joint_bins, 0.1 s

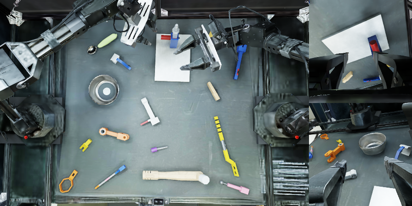R joints -55 14 34 99 76 -127, 193 -74 182, -34 94 -8, 92 32 -21, 49. L joints 40 25 -18 -16 69 -111, 285 22 151, -6 -33 -94, 90 -43 9, 40. Camera 1 -7 855, 8 2 -100, 0 -100 -2

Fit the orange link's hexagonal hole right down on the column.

134 132 118 118 129 143 201 130 119 139 127 127 145 164
